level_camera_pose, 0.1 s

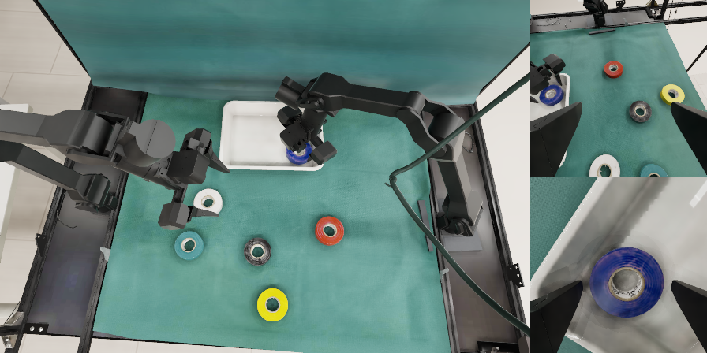R 106 825 427, -14 99 -10, -60 -1 80, 85. L -86 593 210, 75 65 -13, -18 2 -98, 86. Camera 865, 1 93 38, 100 -1 0
R527706357486599490440499580085 L479648303575565487482502402086

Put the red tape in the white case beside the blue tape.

R528700354486599491443499582086
